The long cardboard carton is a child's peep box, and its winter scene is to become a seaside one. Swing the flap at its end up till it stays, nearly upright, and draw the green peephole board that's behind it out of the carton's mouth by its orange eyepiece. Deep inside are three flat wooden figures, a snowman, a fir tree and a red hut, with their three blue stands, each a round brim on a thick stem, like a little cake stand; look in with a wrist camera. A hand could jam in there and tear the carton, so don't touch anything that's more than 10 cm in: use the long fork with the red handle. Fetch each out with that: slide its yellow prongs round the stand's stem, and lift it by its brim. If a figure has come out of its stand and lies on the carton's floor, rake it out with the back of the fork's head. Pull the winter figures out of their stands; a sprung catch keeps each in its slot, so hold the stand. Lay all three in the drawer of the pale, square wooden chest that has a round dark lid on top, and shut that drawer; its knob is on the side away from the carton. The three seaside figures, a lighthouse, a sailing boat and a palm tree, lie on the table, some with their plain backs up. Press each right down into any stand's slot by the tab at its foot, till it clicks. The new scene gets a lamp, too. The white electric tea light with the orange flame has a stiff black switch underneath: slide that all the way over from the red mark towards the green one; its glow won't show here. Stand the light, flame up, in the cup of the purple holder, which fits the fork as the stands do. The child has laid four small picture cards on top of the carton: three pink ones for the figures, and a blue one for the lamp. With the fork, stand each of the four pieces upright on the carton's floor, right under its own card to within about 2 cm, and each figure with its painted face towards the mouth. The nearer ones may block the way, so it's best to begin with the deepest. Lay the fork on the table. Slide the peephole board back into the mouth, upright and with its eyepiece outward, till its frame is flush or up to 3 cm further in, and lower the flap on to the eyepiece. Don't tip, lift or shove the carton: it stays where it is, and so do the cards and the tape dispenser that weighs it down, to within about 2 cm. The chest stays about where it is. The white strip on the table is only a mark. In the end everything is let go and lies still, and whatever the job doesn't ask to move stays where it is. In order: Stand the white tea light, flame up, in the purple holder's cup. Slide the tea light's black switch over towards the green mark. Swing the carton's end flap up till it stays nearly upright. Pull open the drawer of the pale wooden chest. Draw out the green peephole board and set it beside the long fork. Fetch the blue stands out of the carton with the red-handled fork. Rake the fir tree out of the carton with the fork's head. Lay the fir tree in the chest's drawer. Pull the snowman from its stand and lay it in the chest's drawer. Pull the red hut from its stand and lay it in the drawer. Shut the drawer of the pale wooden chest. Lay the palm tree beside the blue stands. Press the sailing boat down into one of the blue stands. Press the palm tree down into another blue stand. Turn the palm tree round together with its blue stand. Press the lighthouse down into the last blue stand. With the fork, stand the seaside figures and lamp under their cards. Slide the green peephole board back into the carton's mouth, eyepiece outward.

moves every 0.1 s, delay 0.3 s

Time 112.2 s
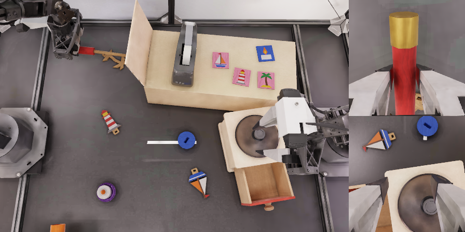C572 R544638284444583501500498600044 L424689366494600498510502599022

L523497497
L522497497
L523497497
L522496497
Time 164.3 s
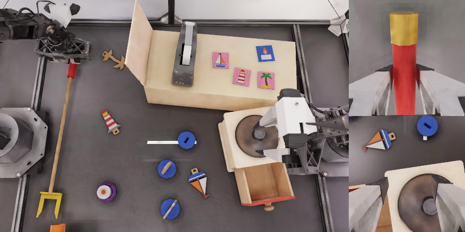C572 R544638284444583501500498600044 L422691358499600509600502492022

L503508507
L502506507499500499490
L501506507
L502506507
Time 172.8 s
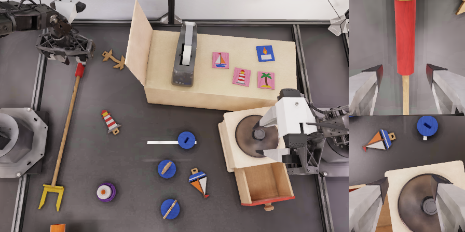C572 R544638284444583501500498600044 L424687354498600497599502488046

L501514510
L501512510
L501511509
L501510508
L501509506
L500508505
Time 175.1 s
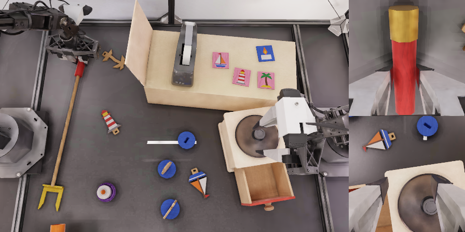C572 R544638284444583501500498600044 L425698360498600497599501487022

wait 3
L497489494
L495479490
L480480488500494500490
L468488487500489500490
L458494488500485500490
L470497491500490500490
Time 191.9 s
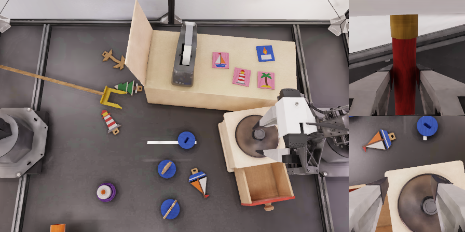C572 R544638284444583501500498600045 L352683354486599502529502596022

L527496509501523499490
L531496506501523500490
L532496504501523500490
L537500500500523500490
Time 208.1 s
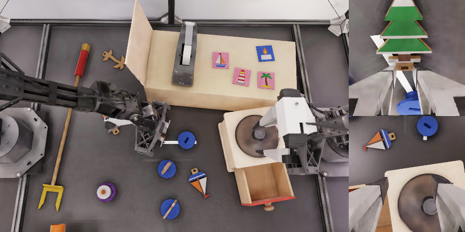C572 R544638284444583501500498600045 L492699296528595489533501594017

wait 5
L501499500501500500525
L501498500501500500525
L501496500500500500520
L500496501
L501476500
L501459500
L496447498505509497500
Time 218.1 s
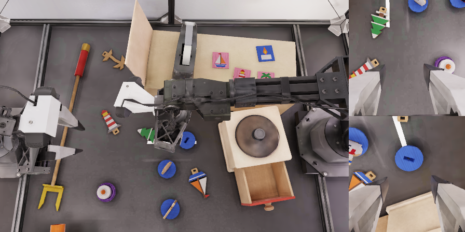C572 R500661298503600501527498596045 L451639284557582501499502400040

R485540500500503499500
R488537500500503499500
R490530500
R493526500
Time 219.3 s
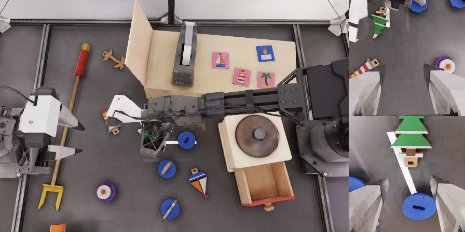C572 R491682298500600501531499595045 L451639284557582501499502400040

R505514500
R504511500
R504510500
R504510501
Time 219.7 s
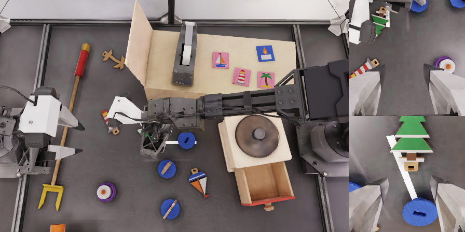C572 R490685298500600501531499595045 L451639284557582501499502400040

R504510500
R504510500
R504508500
R504507500
R504507501
R503506500
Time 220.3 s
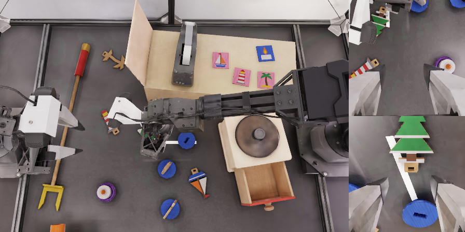C572 R490686298501600501531499595045 L451639284557582501499502400040

R503506500
R503506500
R503506501
R503506501
R503506500
R502505500
R501503501
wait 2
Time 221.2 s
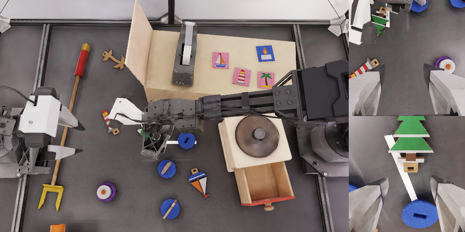C572 R491687298502600501531499595045 L451639284557582501499502400040

hold
R501506501
R502512500500501500500
R502516501
R502516500
R502515500
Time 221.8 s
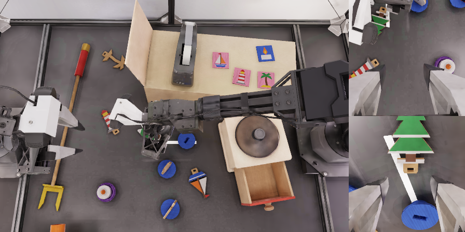C572 R491688298502600501531499595045 L451639284557582501499502400040

R501512501
R501508500
R500506500
R501508500
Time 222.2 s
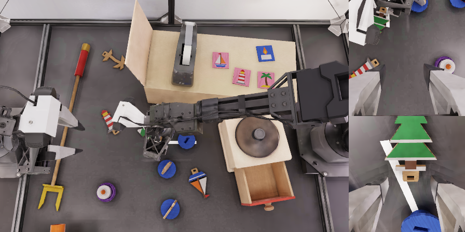C572 R492694298502600501532499595045 L451639284557582501499502400040

R501507500
R501508500
R501508500
R501508500
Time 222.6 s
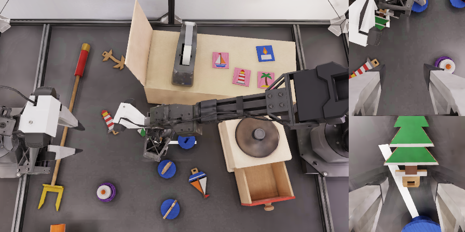C572 R492696297502600501532499595045 L451639284557582501499502400040

R501504500
R501502500
R500501500501500500460
R500502500501500500460
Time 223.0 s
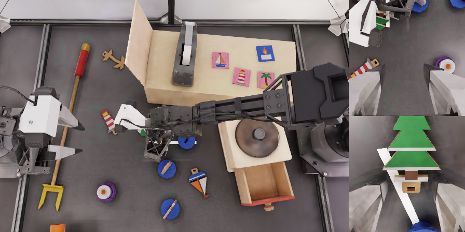C572 R492698297502600501532499595045 L451639284557582501499502400040

R500501501500500500469
R501501501500500500484
R502502501500500499484
R502502500500500499484
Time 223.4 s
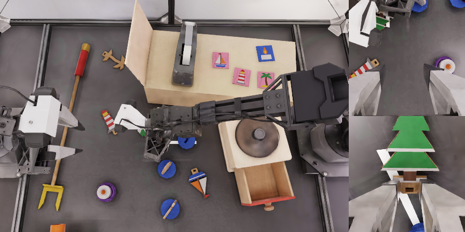C572 R492698297502600501533499595017 L451639284557582501499502400040

R501502500
R501502500
R502502500
hold
R505477501502496499490
R510454502504491499490
R518441501509480499490
R523439498512471500490
R526446491514466499490
R528453488514465498490
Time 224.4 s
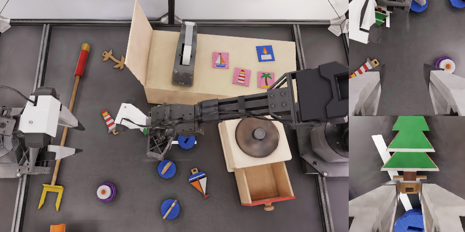C572 R495692299505600504527495596017 L451639284557582501499502400040

R528458487513465498490
R528462487513465497490
R527466485512465496490
R527469485512465495490
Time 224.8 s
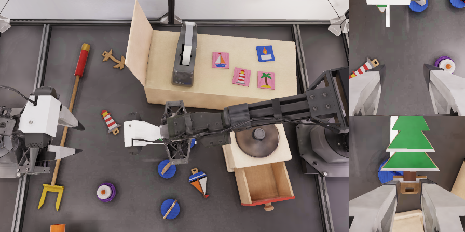C572 R503676296503598521487480597017 L451639284557582501499502400040

R527473484512465494490
R527476483512465493490
R527479483512465493490
R527482484513466492490
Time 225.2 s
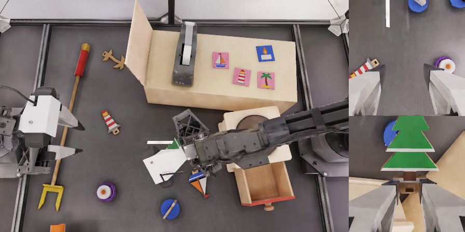C572 R513665291497594534446470579017 L451639284557582501499502400040

R527485484513466491490
R527487484513466491490
R527489485513467491490
R527491485513467490490
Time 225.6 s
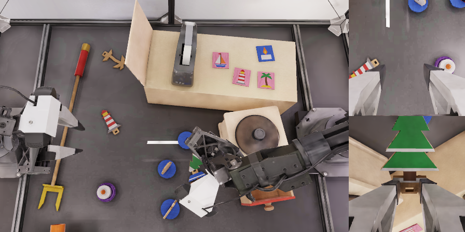C572 R522659285490589544416468545017 L451639284557582501499502400040

R527493487514467490490
R527495487514467490490
R527497487515466490490
R526498487515467490490
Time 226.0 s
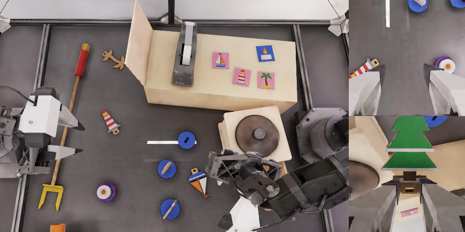C572 R531656280481584551403476503017 L451639284557582501499502400040

R525500487516467490490
R525501488516467491490
R524502487516466491490
R523503485515466492490
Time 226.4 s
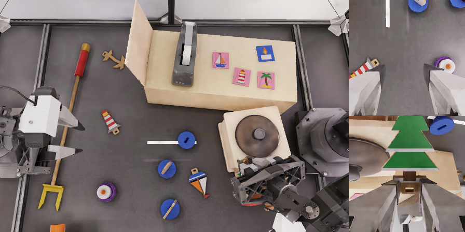C572 R540655274469578554409491461017 L451639284557582501499502400040

R519516488513472494490
R515529492511477496490
R508537498507486497490
R503539502505493498490
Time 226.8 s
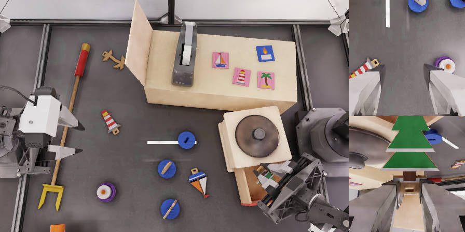C572 R548655269455573551431508428017 L451639284557582501499502400040

R500535504504498498490
R500531505503499499490
R500529505503499499490
R500529506503499499490
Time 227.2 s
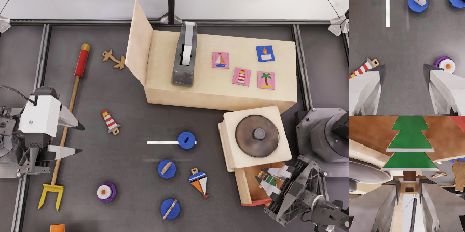C572 R551666268449572548443513419017 L451639284557582501499502400040

R500520505504499498490
R500511505504499498490
R501505504503500499490
R501504504503500499490
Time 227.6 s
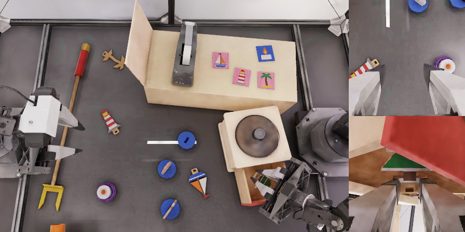C572 R551675268449572547443513419017 L451639284557582501499502400040

R501504504503500499490
R501504504503500499490
R501504504503500499490
R501503504503499499490
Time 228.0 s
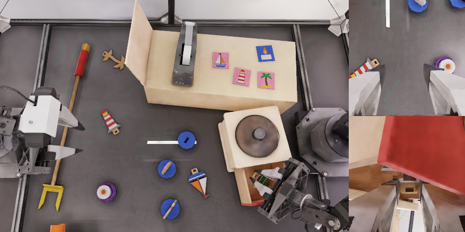C572 R551676268449572547443514419017 L451639284557582501499502400040

R501504504503499499490
R501503503503499499490
R501503504503500499490
R501503504503500499490
R501504504503500499490
R501503504503500499490
R501503504503500499490
R501503504503500499490
R501503504503500499490
R501503503503499499490
R501503504503500499490
R501503504503500499490
R501503504503500499490
R502504504503500498490
R501503504503500499490
R501503503503500499490
R501503504503500499490
R501503503503499499514 L513518493502494497520
R501503504503500499511 L527535486504487494520
R507486498503500499509 L534549478507487492512
R512468493503500499500 L535552478508488491500
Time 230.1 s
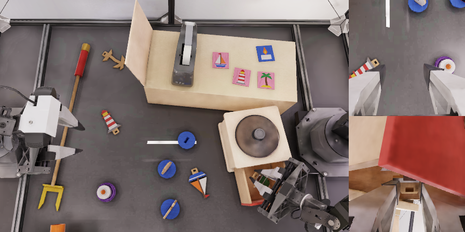C572 R551676268449572547443514419018 L452639284558582502502502400044

R510455486498502499517 L535553480508489489500
R507453485495505497517 L534552482508490489500
R492469493486513495510 L533553483507492488500
R478485501479519494500 L532553484507493487500
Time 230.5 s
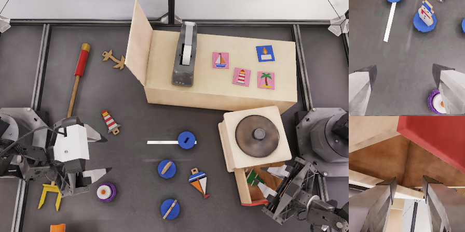C572 R553670267450572549442515420031 L464655278563575519523504403060

R468495509474524494500 L532552486505494486500
R466497509473525495500 L533550488504495484500
R466498509472524496500 L535539497504498488500
R466499508472524497500 L536530505503500493500
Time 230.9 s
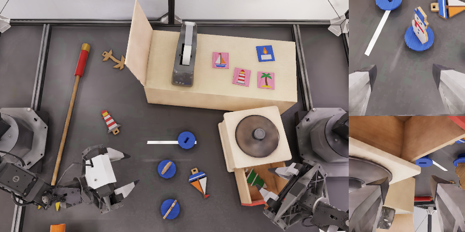C572 R550660266462583542431504428044 L475675273570564532539504408060

R465502508472524498500 L526512507502500496500
R465503508472524498500 L513502507501499497500
R465505508472524498500 L506495502
R464506508471524499500 L503493501
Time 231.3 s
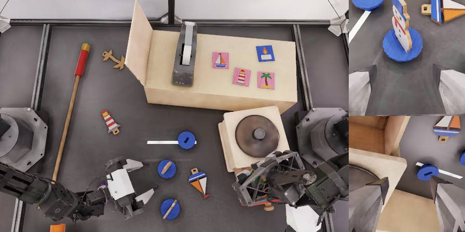C572 R541660270474594524414489450044 L485689270575555536541503409060

R463507508471524499500 L502493502
R463508509471524500500 L502492501
R464510509471525500500 L502493501
R464511509470525500500 L502492502
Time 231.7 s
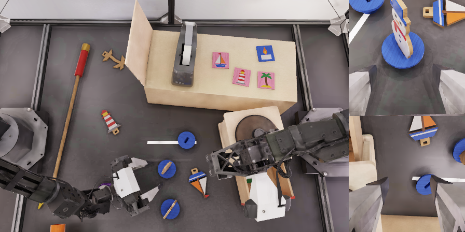C572 R528661274479598494403479487044 L488692272576555536541503409060

R464511509470526500500 L502493503
R464511510471526501500 L502493502
R464511511472526501500 L502493502
R464511512472527501500 L502492502
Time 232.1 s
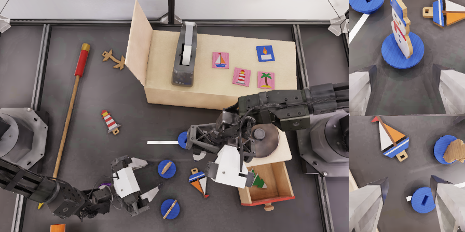C572 R517665278474591468405481524044 L488692272576555536541503409060

R463520500478521501500 L502493502
R464529487485514501500 L502493501
R476522485492507501500 L502493502
R487509489496502501500 L502492502
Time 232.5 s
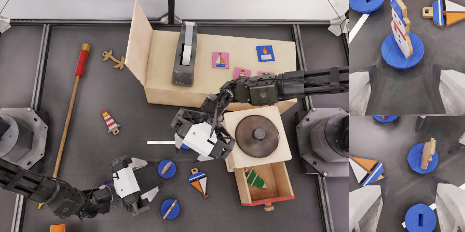C572 R506670282461578451417493556044 L488692272576555536541503409060

R493500494 L502493502
R495499497 L502493502
R496499497 L502493502
R497499497 L502493502
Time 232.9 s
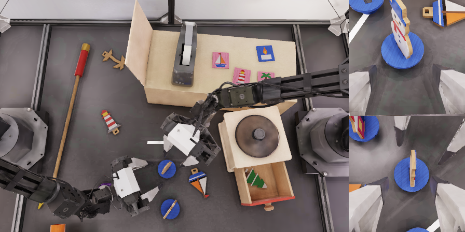C572 R499677279455573448423498564044 L488692272576555536541503409060

R497499497 L502493502
R496498497 L501493502
R497499497 L501494501
R497499497 L501495501
R497499497 L501495500
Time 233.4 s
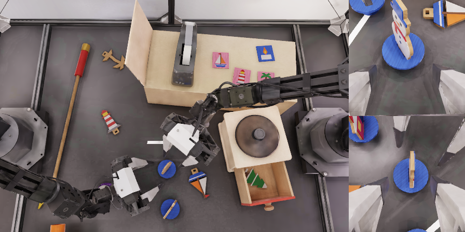C572 R499677279455573448423499564044 L488691272576554536541503409060

R497499497 L501495501
R497499497 L501495500
R498499497 L501495501
R499499497 L501495500
R499499498 L501495501
L501495500
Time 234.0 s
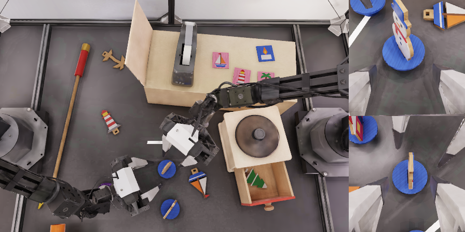C572 R498677279455572448423498564044 L488691272576554537542503409060

L501495501
L501496501
L501496501
L501495501
L501495501
L501495501
L501495501
L501495500
L501496501
R496507496 L507502504
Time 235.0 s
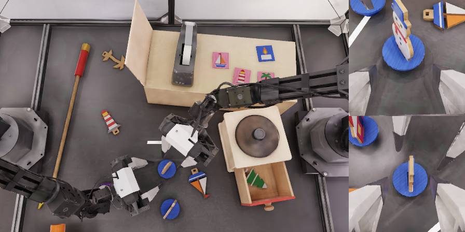C572 R498676279455572447423498564044 L488691272576554537542503409060

R492513493 L512506507
R492514492 L513509507
R492511493 L511511506
R493508494 L509511503
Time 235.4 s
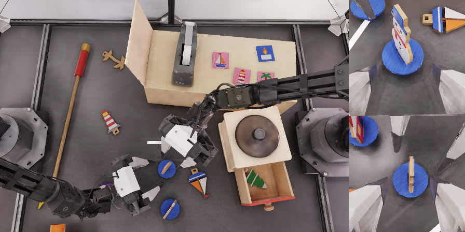C572 R498677278455572447423499564044 L489690272577553536542502409060

R494508494 L508510503
R496504496 L505508502
R497504497 L504508502
R496504497 L504508502
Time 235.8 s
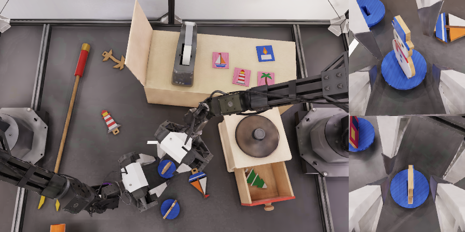C572 R495681276455572447423499564044 L493692274577552537542502409060

R495506496 L505508503
R496506495 L505508503
R497504497 L504507502
R498502499 L502506501
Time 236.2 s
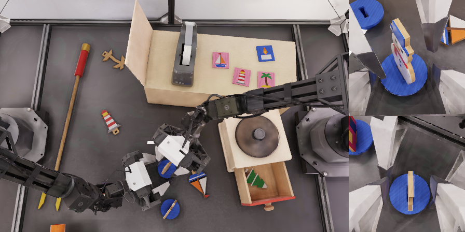C572 R494684274455572447423499564044 L496693275577552537542502409060

L500505500
R499499500500501500460 L500505500
R499499500500501500460 L499505500
R500499500500500500470 L500504500
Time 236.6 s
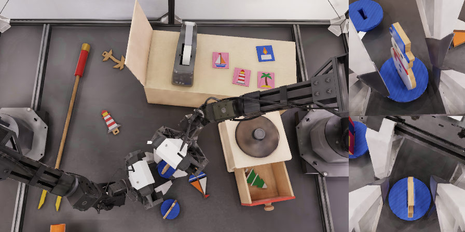C572 R493685273455572447423499564044 L497694276577552537542502409060

R500499500500500500490 L499504500
L499504501
L499504501
L499504500
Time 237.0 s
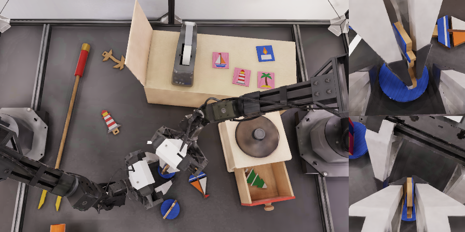C572 R493685273455572447423499564005 L497694276577553537542502409060

L499504501500500501480
L500504500500500501480
L500503500500500501488
L499504499500500501489
L499504500500500501489
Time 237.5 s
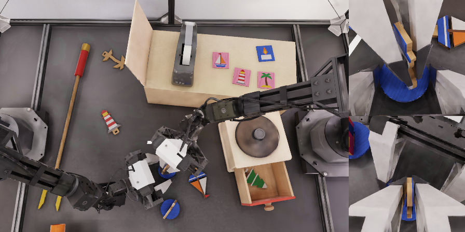C572 R493685273455572447423499564005 L497694276577553537542502409052

L499504499500500501489
L499504499
L499504500
L499504499
L499504499
L499504500
L499504499
L499504499
L499504499
R500492501 L499504499
R500484501 L499504500
R500477501 L498504499
R498471500 L497504499
R498468499 L496504499
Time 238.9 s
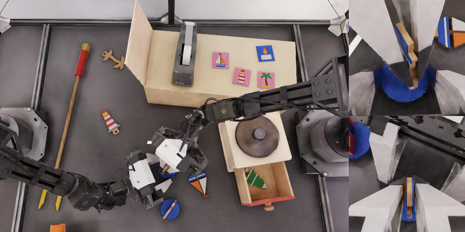C572 R493685273456572447423499564005 L497694276577553537542501409051

R497471500 L496504499
R497479500 L497503499
R497487501 L497504498
R498492501 L497504499
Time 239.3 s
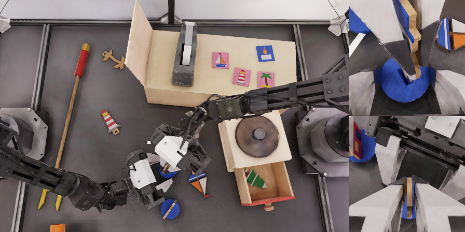C572 R493679273456573447423500564005 L498694276577552537543501410051

R497493500 L497504499
R497493500 L496504499
R497493500 L496504499
R497493500 L497503500
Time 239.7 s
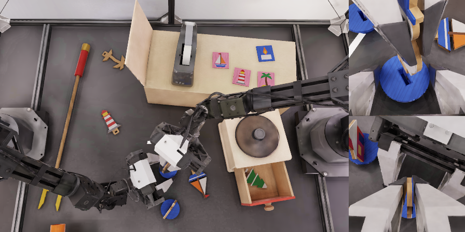C572 R493675273456573447423500564005 L498694276577552537543501410051

R497493501 L497504500
R497493500 L497503500
R497493500 L497504499
R498494500 L497504499
R499497500 L497504500
L497504500
L497504499
L497503500
